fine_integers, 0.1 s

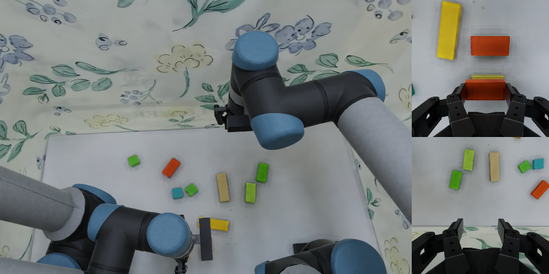R 344 -102 220, 0 0 -100, 0 100 0, 50. L 75 63 52, -1 0 -100, -100 -1 1, 54. Camera 9 -10 931, 40 0 -92, -5 -100 -2
34424,-10215,22047,-33,-31390,-52,5035,7496,6312,5204,22328,-22001,-3,5435

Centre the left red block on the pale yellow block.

34413,-10213,22053,-35,-31392,-50,5021,6822,6410,5135,22154,-22180,-5,1429
